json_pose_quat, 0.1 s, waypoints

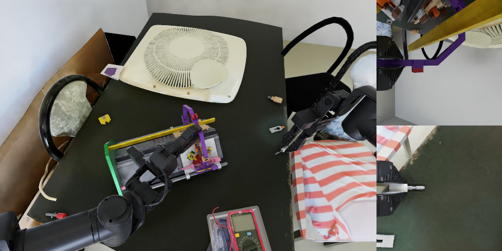R 494 -356 31, -9 23 -97, 95 30 -2, 13. L 509 3 194, 66 -75 0, -1 0 100, 12. Camera 142 78 750, 57 -8 -82, -13 -99 0
{"right": {"position": [0.494, -0.356, 0.031], "rotation": [0.105, -0.587, -0.800, -0.064], "gripper": 0.013}, "left": {"position": [0.509, 0.003, 0.194], "rotation": [0.663, 0.662, 0.245, 0.251], "gripper": 0.012}}

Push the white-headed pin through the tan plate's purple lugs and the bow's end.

{"right": {"position": [0.524, -0.306, 0.085], "rotation": [0.106, -0.585, -0.802, -0.064], "gripper": 0.000}, "left": {"position": [0.508, 0.002, 0.194], "rotation": [0.661, 0.663, 0.248, 0.249], "gripper": 0.000}}
